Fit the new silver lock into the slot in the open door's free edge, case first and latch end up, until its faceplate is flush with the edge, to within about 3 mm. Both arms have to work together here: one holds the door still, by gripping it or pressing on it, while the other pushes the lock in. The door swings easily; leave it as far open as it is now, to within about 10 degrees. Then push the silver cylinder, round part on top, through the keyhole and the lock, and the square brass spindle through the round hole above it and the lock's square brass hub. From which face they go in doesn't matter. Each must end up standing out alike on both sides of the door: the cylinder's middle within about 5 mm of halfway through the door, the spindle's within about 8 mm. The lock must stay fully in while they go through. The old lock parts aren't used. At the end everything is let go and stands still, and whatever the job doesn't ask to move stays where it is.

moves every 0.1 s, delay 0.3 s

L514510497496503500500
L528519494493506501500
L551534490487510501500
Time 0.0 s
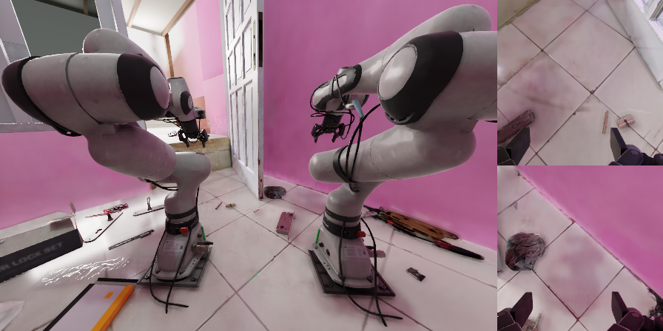C517 R600538466502587549600500496089e581491315 L425542474501589545600502492089e436490325

L569543487483513501500
L580549485480514500500
L583552484479514500500
L583552483479514500500
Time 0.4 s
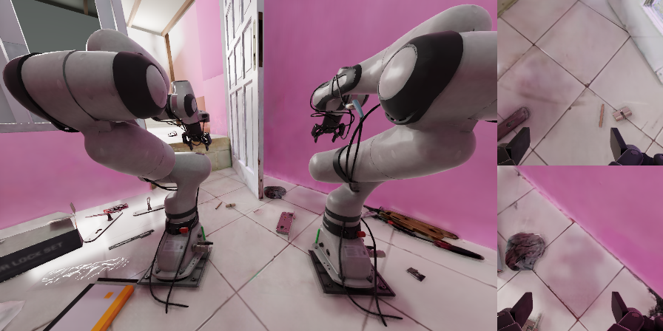C517 R600538466502587549600500496089e581491315 L435550472503593537599504484089e434486328

L582551482479513501500
L583547482481511501500
L584544483484510500500
L585542480486508500500
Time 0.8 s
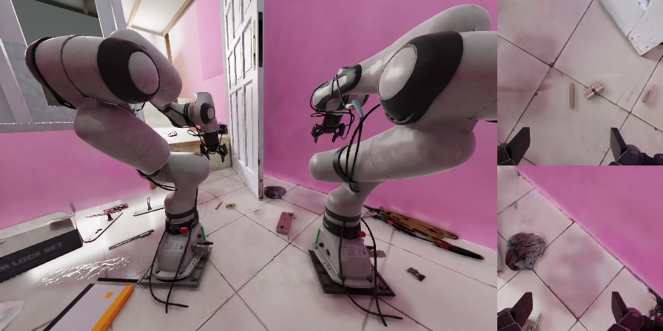C517 R600538466502587549600500496089e581491315 L457567465506598517595500468089e429477339

L584541477488506500500
L584539473490504500500
L584538469492502499500
L584536464494500499500
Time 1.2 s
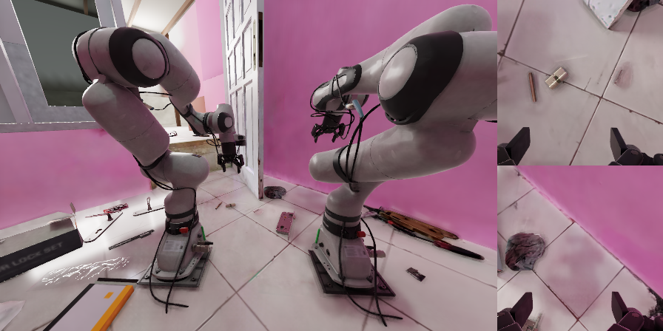C517 R600538466502587549600500496089e581491315 L480580458505600502591496458089e430468356

L584535460496498499500
L584534457498496499500
L584532454500495499500
L583532452500494499500
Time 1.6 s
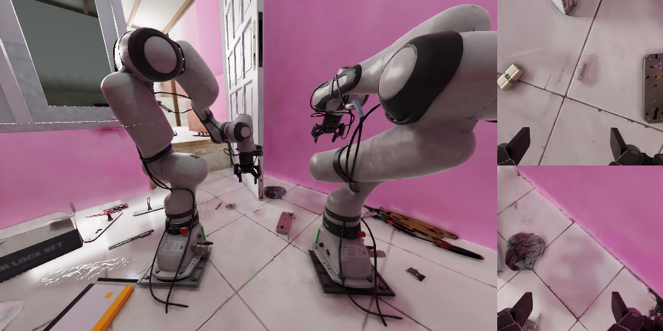C517 R600538466502587549600500496089e581491315 L502592448504600496590495456089e436464371

L582533452500494499500
L572538460500495499500
L563544467499496498500
L545548479498496498500
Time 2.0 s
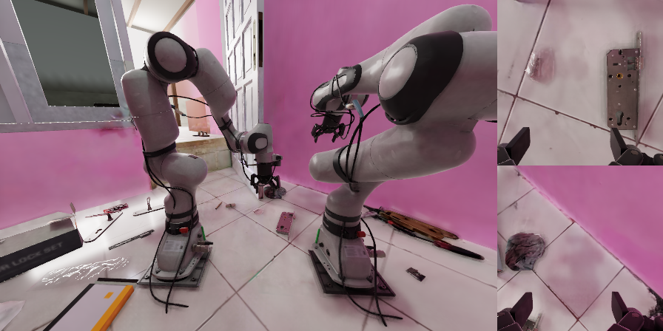C517 R600538466502587549600500496089e581491315 L524602433503600499591496459089e445463383

L531550487497497498500
L520545493497497498500
L514538497497498499500
L512526499
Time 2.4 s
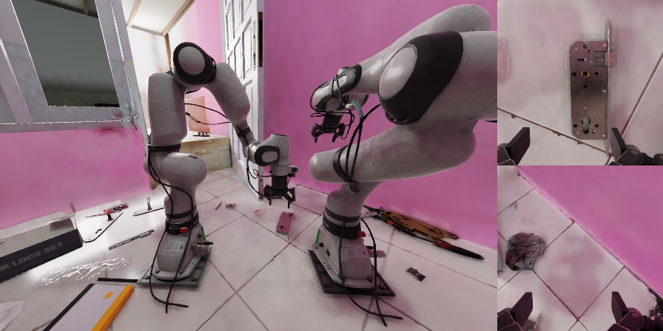C517 R600538466502587549600500496089e581491315 L537615425504600500592497461089e455466399

L512517501
L512507502
L511501502
L509498502
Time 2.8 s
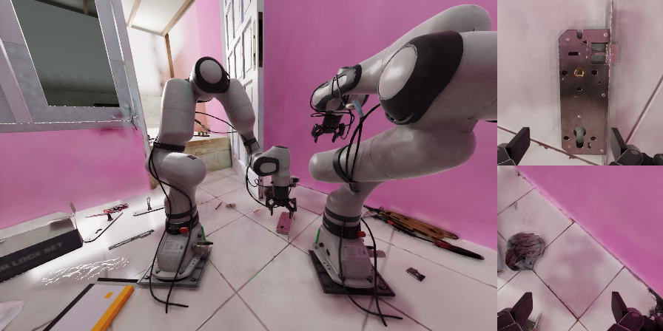C517 R600538466502587549600500496089e581491315 L538625424504600497592495462089e461471411

L508497502
L507497502
L506498502
L504498501
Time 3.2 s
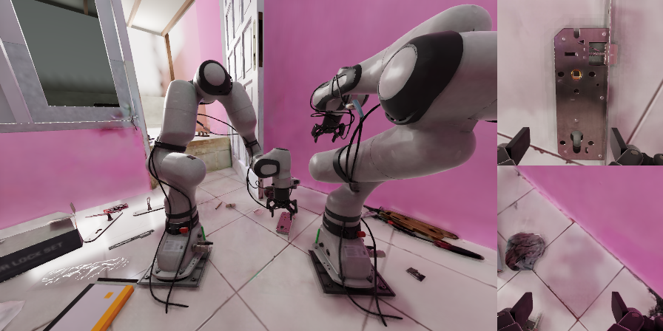C517 R600538466502587549600500496089e581491315 L539626424504600496592495462089e463472413

L502499501
hold
hold
L500504499
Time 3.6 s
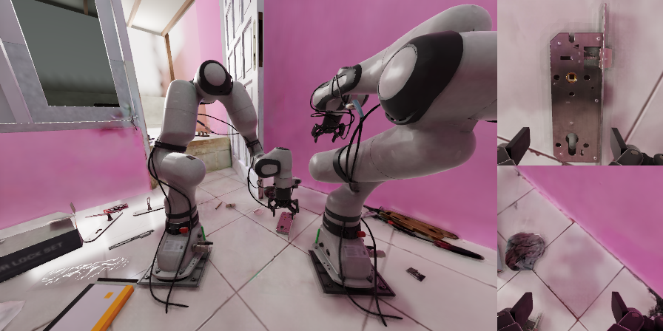C517 R600538466502587549600500496089e581491315 L541626425505600498593495462089e463472413

L502507498
L502509496
L503512495
L504513495
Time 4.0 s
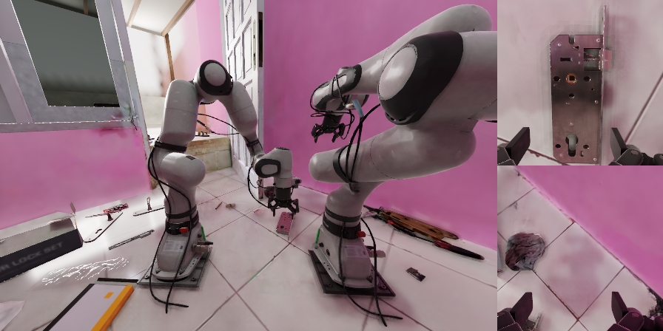C517 R600538466502587549600500496089e581491315 L541626425505600499593495462089e464473413

L505513496
L504513497
L504513498
L503513499
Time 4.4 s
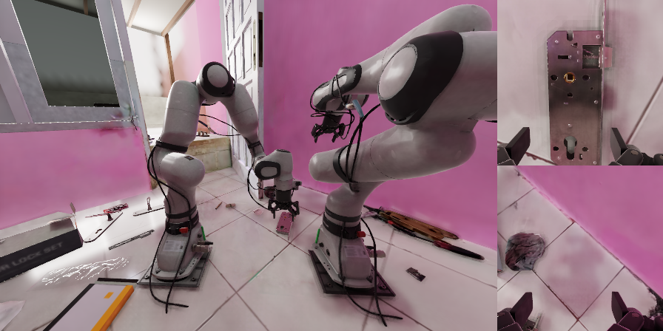C517 R600538466502587549600500496089e581491315 L541629424504600499593495462089e466474414

L502513499
L502513499
L502512499
L502510498
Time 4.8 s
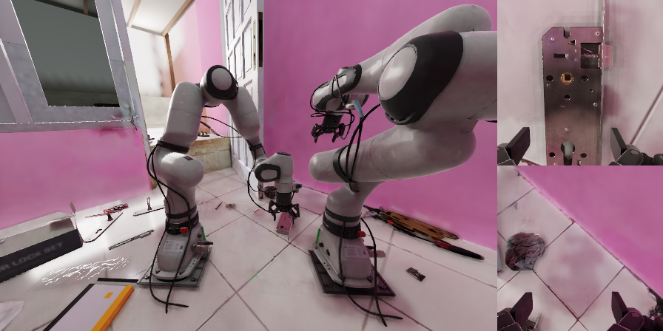C517 R600538466502587549600500496089e581491315 L541632424504600499593495462089e468476416

L502507498
L502505499
L502503499
L502502500
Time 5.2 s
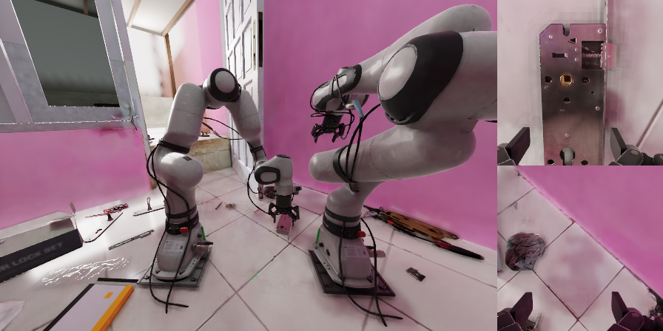C517 R600538466502587549600500496089e581491315 L541635424504600498593495462089e470477417

L502502499
L502502499
L501502499
hold
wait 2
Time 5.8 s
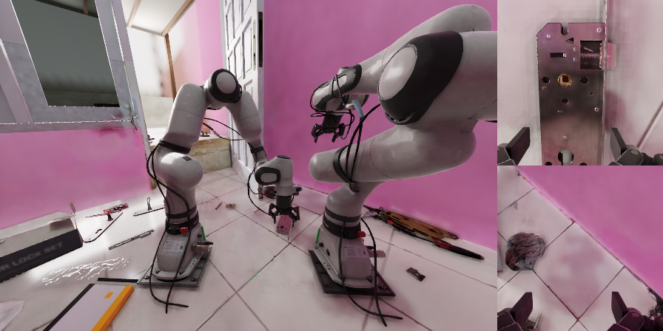C517 R600538466502587549600500496089e581491315 L542635424504600498593495462089e471478417

hold
hold
hold
L500499500500500500460
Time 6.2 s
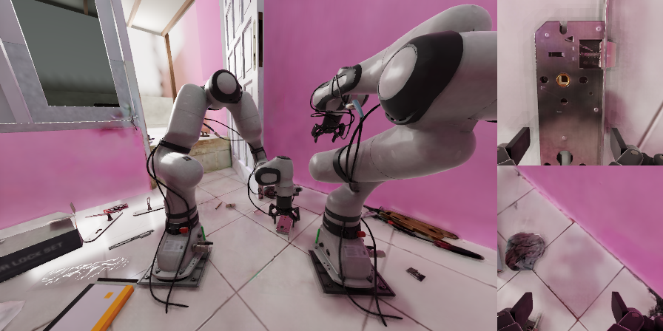C517 R600538466502587549600500496089e581491315 L542636424505600498593495463089e471478418

L500499500500500500460
L500499500500500500460
L500499500500500500460
L499500500500500500460
L499500500500500500460
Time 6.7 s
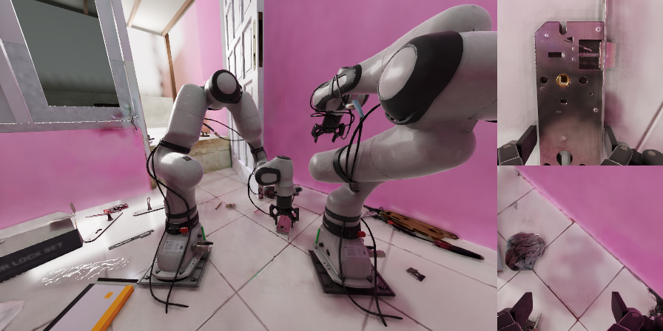C517 R600538466502587549600500496089e581491315 L542636424505600498593495463068e471478418

L499500500500500500460
hold
hold
hold
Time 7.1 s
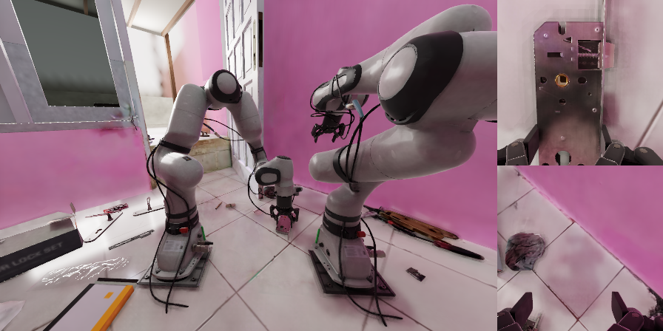C517 R600538466502587549600500496089e582491315 L542636424505600498593495463068e471478418

hold
R495490498501496503494 L499488500
R489480497503492505494 L499477500
R481463494505486510484 L499459500
R473450490506482513489 L498441501
R470442488507479516481 L496425509506500499490
R468439487508477516490 L492416516510500498490
R468440486508477516480 L489409526516498496490
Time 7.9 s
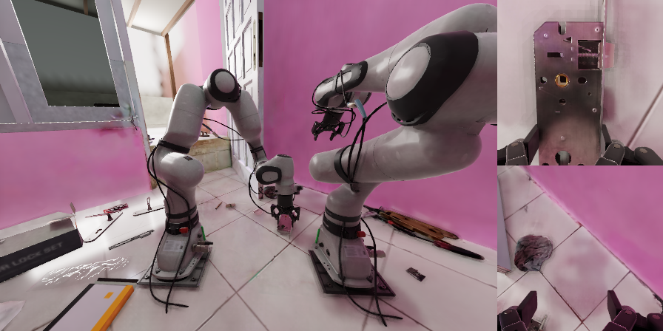C517 R596531466493585552600506504071e587493314 L544631422506600495593493464068e467475415

R468441486507476516489 L487405533521497494490
R468441486507476516489 L486402539524495493490
R469441487507476516500 L486401541526494492490
R470440487507476515500 L486401541526494491490
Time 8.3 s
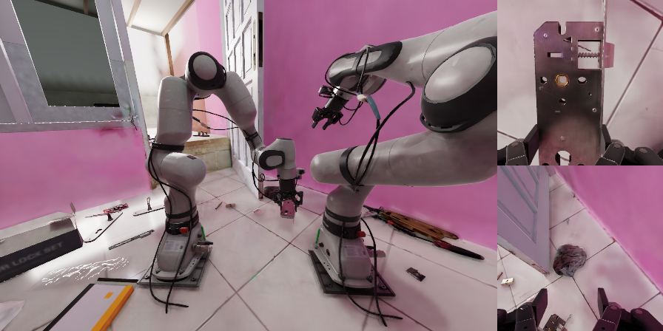C517 R587514463468577555594520526051e599498312 L547609428512599504594490467068e456467400

R470440487507476515500 L487402540526494490490
R471441487507477515500 L487403538525493489490
R472443487507477515500 L487403537524493488490
R473451489507479513500 L487403535522493486490
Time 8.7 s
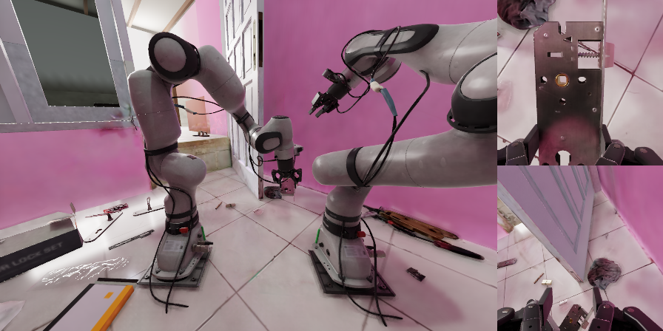C517 R577496460445566551582531548050e612499315 L548582439521594528594488469068e443463377

R473459492506481511500 L487402534520492483490
R474473496504485508500 L488401532520493480490
R475484500503489506500 L489400530519495478490
R476496505502493503500 L488400527519496477490
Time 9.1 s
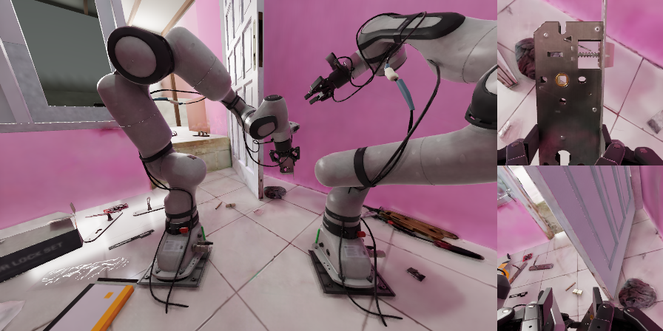C517 R569481457427553543566538565050e622500321 L547555449531582548594482471068e433467359

R476504511501496502500 L488400526519498477490
R477508514 L488409522517498479490
R477510515 L488417520516499481490
R481509513 L490432517513499485490
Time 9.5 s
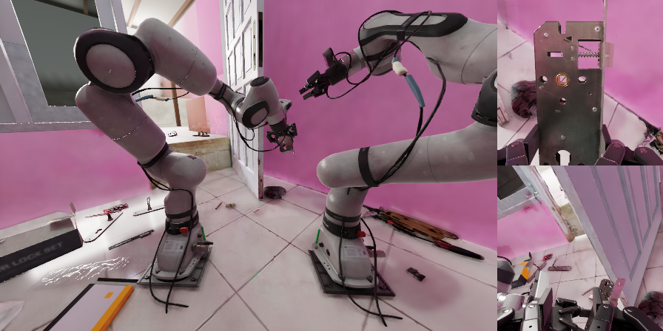C517 R561479457421549536557540572050e627499325 L546528457545564562589466470068e426471349

R484507511 L491443515511500488490
R488504509 L492458512509500491490
R491502507 L494467510507500494490
R494501506 L494477508506500496490
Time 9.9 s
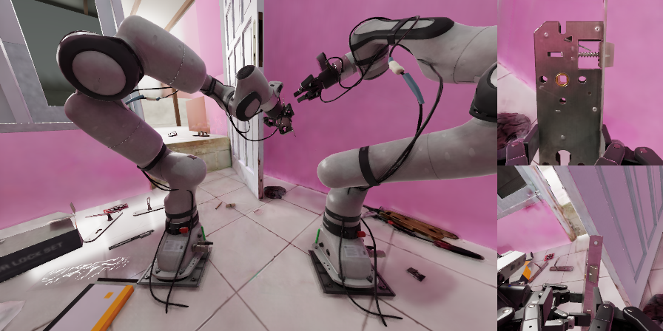C517 R556482460420549535557541572050e627497327 L545508462554548569582455466068e422474344

R495500505 L495482507505499498490
R496499505 L495485506504499499490
R496499504 L495486506504499499490
R496499504 L495486505504499499490
